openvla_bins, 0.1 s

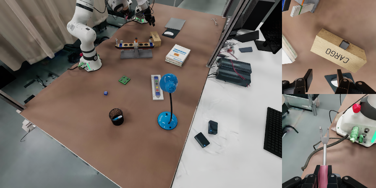R -168 -960 1557, 6 -6 100, 99 10 -5, 18. L 112 -701 1286, 44 47 77, -56 -52 64, 50. Camera 849, -1 -59 -81

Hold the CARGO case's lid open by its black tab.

128 128 128 128 128 128 0 121 131 141 138 140 138 143
